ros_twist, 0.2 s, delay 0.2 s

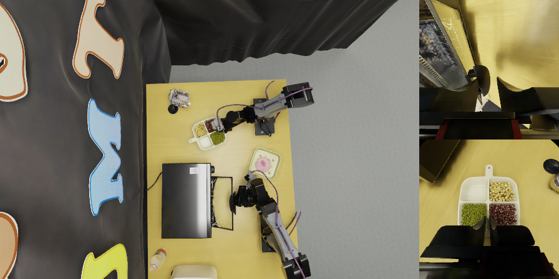R 252 -239 32, 79 31 -52, 35 -94 -1, 9. L 167 132 96, 58 -11 -81, -80 10 -59, 42. Camera 294 -48 1384, 0 -11 -99, -100 4 0

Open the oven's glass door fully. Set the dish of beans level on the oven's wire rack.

right_twist: {linear: {x: 0.003, y: 0.001, z: 0.005}, angular: {x: 0.03, y: -0.01, z: -0.02}}
right_gripper: {position: 0.000}
left_twist: {linear: {x: -0.076, y: 0.003, z: 0.064}, angular: {x: -0.02, y: 0.02, z: 0.00}}
left_gripper: {position: 0.041}
